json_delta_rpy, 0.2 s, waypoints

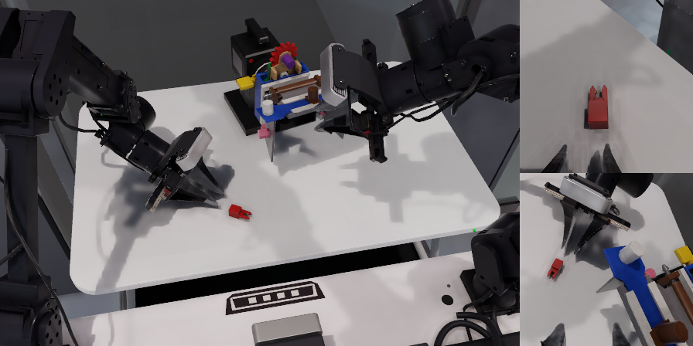R 226 -111 210, 36 69 -62, 92 -19 33, 26. L 266 56 28, -44 -74 -51, -85 53 -5, 24. Camera -271 78 698, 64 -12 -76, -19 -98 0

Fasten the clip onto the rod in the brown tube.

{"right": {"position": {"x": 0.0, "y": 0.1, "z": 0.2}, "rotation": {"roll": 0.0, "pitch": -0.1, "yaw": -0.1}}, "left": {"position": {"x": -7.5, "y": 2.3, "z": 3.7}, "rotation": {"roll": 0.6, "pitch": 2.9, "yaw": 0.4}, "grip": 0.27}}
